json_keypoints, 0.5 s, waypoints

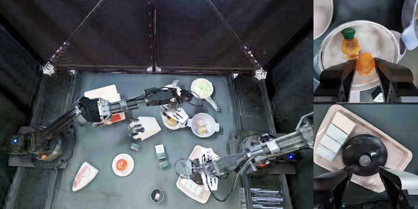R -88 -226 69, 1 1 -100, 100 3 1, 47. L 138 -101 34, -16 -13 -98, -68 -70 21, 26. Camera -140 -26 922, 38 1 -93, 3 -100 0
{"right": {"points": [-88.9, -227.0, 189.0, -121.6, -226.9, 68.7, -54.5, -225.1, 69.2]}, "left": {"points": [156.7, -84.9, 150.9, 121.8, -117.0, 38.3, 153.2, -84.6, 28.7]}}

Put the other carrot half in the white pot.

{"right": {"points": [-88.9, -227.0, 189.0, -121.2, -226.8, 68.8, -54.8, -224.9, 69.3]}, "left": {"points": [155.2, -84.1, 148.6, 125.0, -114.1, 35.1, 148.8, -89.7, 27.7]}}
